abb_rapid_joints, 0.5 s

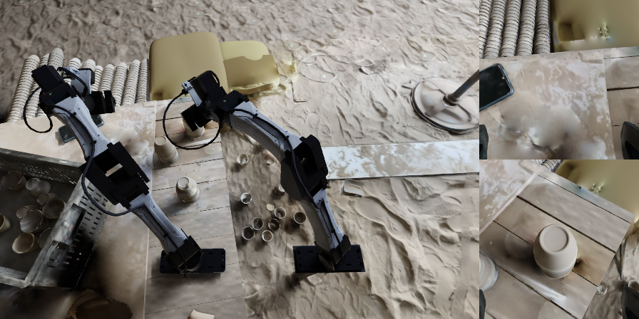R joints 42 127 120 -38 0 0, 445 192 180, 52 47 -72, 67 -74 0, 94. L joints 40 123 124 -55 23 28, 460 510 215, 67 6 -74, 8 -100 0, 93. Camera -115 50 892, 47 1 -88, -1 -100 -2
T_ROB_R: MoveAbsJ [41.9,127.3,119.5,-38.1,0.1,-0.1], vmax, fine, tool0;
T_ROB_R: g_MoveTo 93.6;
T_ROB_L: MoveAbsJ [39.9,123.4,124.3,-54.5,22.7,27.7], vmax, fine, tool0;
T_ROB_L: g_MoveTo 92.6;

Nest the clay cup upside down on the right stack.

T_ROB_R: MoveAbsJ [42.0,128.4,120.4,-38.2,0.5,-0.2], vmax, fine, tool0;
T_ROB_R: g_MoveTo 94.3;
T_ROB_L: g_MoveTo 93.5;
